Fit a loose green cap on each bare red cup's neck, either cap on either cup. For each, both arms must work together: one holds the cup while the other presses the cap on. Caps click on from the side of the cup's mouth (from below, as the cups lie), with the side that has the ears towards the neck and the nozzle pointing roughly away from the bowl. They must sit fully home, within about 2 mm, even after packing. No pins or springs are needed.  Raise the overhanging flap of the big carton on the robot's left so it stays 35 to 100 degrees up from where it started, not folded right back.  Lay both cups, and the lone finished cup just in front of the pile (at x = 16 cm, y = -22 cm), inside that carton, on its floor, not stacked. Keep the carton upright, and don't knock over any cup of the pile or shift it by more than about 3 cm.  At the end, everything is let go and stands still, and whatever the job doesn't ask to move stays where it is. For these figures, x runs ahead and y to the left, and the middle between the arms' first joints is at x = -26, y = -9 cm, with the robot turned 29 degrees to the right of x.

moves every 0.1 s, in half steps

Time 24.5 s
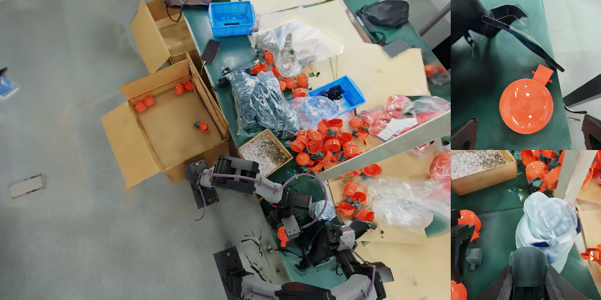C574 R599722238485554583599501517021 L565745232518571432404498472081

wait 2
L511504496499498494500
L521510489499498492500
L523528483499500492500
L519546475
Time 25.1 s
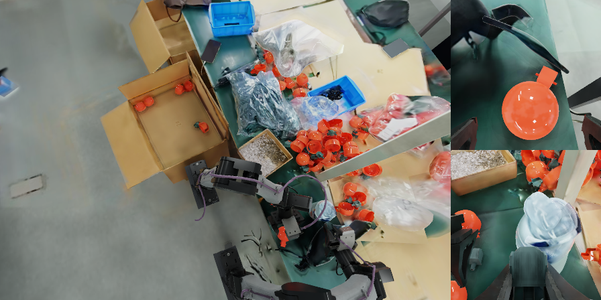C574 R599722238485554583599501517021 L566747231519570431404499473081

L517550475500498497500
L514548478
L512540484501496498500
L510536487
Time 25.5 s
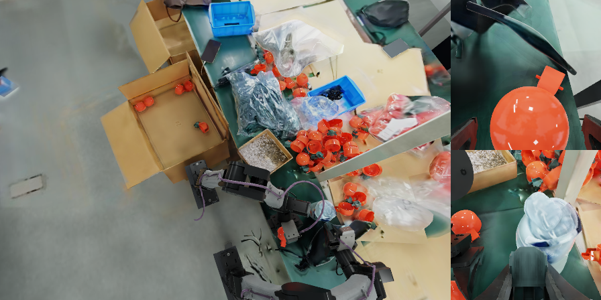C574 R599722238485554583599501517021 L566755227517570430403498474081

L508524493
L510514497
L509506502502496497500
L508506503504496498500
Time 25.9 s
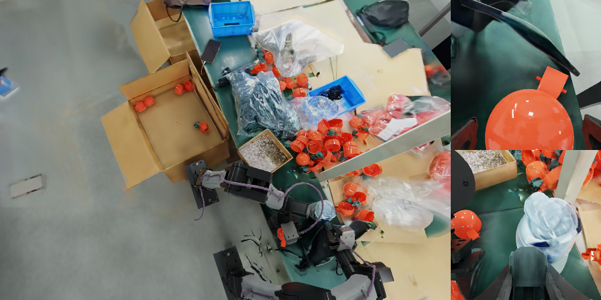C574 R599722238485554583599501517021 L567756226517570430403498474081

L506506502
L508506503
L506506502
L504504501
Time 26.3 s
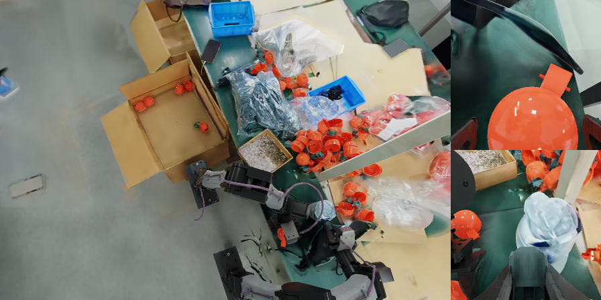C574 R599722238485554583599501517021 L567757227518571431404498473081

hold
hold
hold
hold
hold
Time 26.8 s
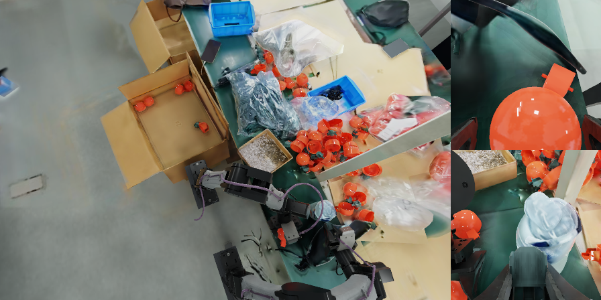C574 R599722238485554583599501517021 L568757227519571432404499472081

L500500500498500499460
L500500500498500499460
L500500500500500500460
L497502500500500500460
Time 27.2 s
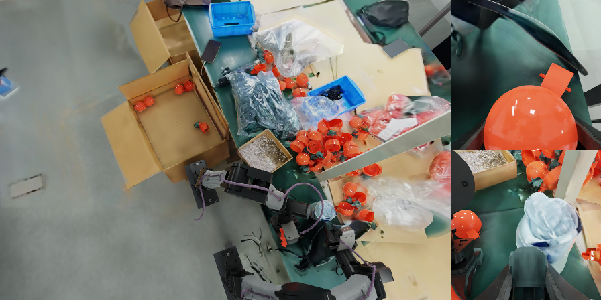C574 R599722238485554583599501517021 L568757227519570432404500472058

L496502502499500502460
L496502502499500502460
L480482510501502508490
L465460519503504515490
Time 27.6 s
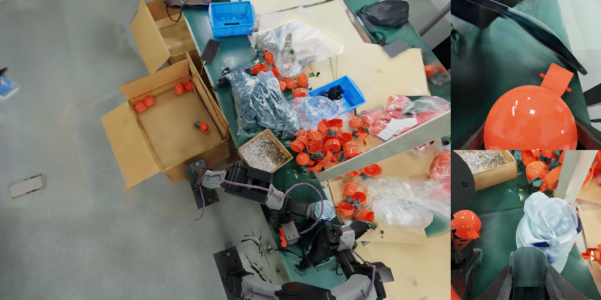C574 R599722238485554583599501517021 L567757227518571432404498472058

L479416554503498512490
L497372586499492504490
R490506490499508494490 L527358613496484495490
R477514480501514488490 L535368622496480492490
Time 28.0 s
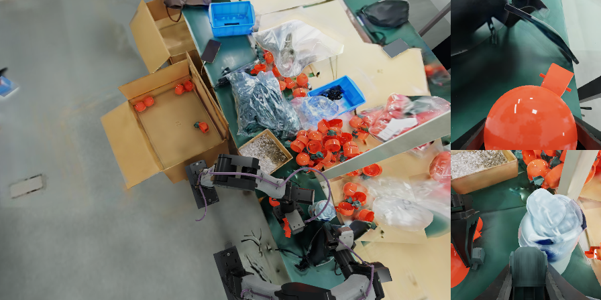C574 R597725237485554583599504515021 L570741241524572435407498464058

R434522458501526486490 L520408593495486496490
R414516442501534478490 L505438566497492500490
R406528441500542477490 L491460531
R422542451499546474490 L490466510
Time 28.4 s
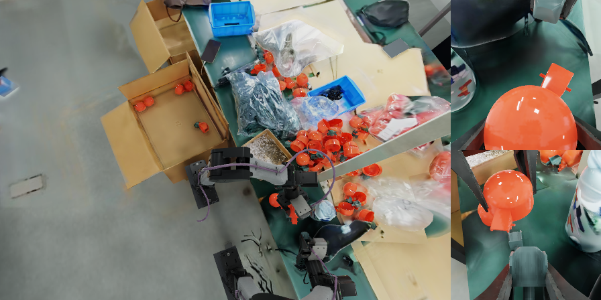C574 R575732228499555584600506498021 L573735251528572437410497457058

R461560505499534482490 L492468501495506496490
R498566552498520486490 L496466499495504494490
R521546581497506490490 L498464499496504492490
R519526590499498492490 L500466500496504492490
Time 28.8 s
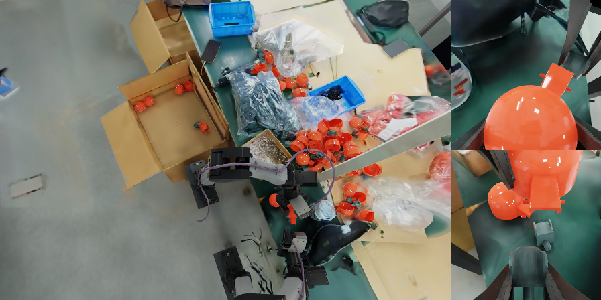C574 R565743235503556583599508492021 L572734251527572436409497458058

R532492564501502488490 L502470501496502492490
R537468541502506484490 L502480501
R537470518502508484490 L499492502
R534472511501506483490
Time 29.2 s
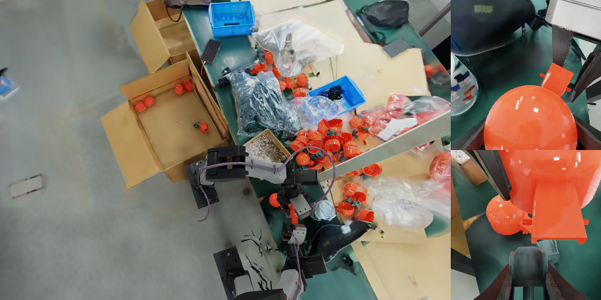C574 R566743240503556583599509491021 L572731251529570435409499459058

R530476510502502484490
R527480511501502486490
R526480509501500486490
R527480511502500484490
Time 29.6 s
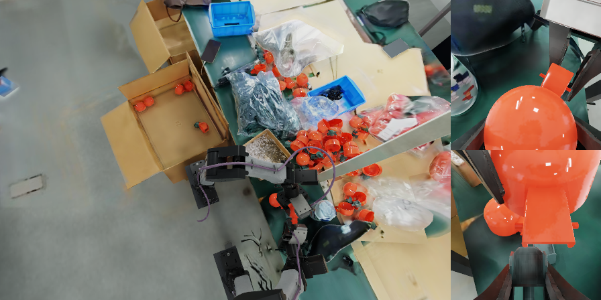C574 R567742240504556583599508490021 L572731251528570435409499459058

R524480508501500486490
R515486507501500488490
R508492503500500493490
hold
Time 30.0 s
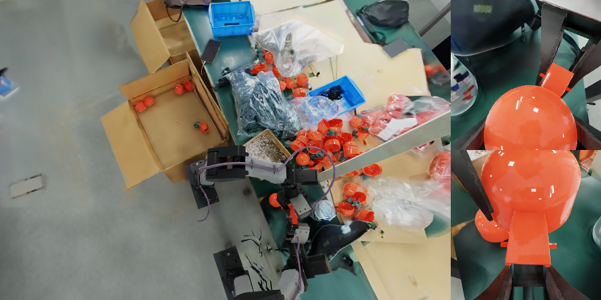C574 R570740241507555583600502490021 L572731251528570435409499459058

hold
hold
hold
R496498499499504504490
R493494500499506504490
